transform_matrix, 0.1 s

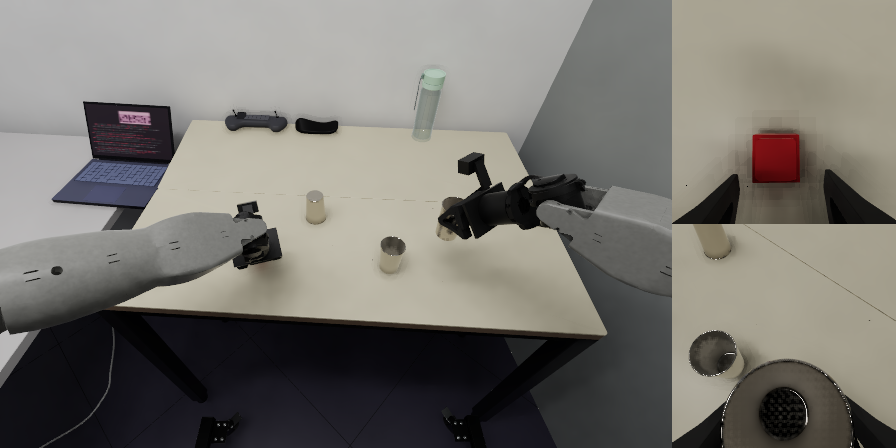R 634 -177 188, 58 41 -70, 58 -81 0, 56. L 648 241 36, 48 12 -87, 28 -96 2, 51. Camera 162 59 665, 68 0 -73, 0 -100 0
right matrix: 0.573 0.582 0.577 0.634 0.411 -0.813 0.413 -0.177 0.710 0.001 -0.705 0.188; gripper: 0.056
left matrix: 0.835 0.277 0.476 0.648 0.252 -0.961 0.117 0.241 0.490 0.022 -0.871 0.036; gripper: 0.051

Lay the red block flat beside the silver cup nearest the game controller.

right matrix: 0.572 0.582 0.577 0.634 0.411 -0.813 0.413 -0.177 0.709 0.001 -0.705 0.188; gripper: 0.050
left matrix: 0.827 0.281 0.487 0.656 0.251 -0.960 0.127 0.245 0.503 0.017 -0.864 0.032; gripper: 0.052
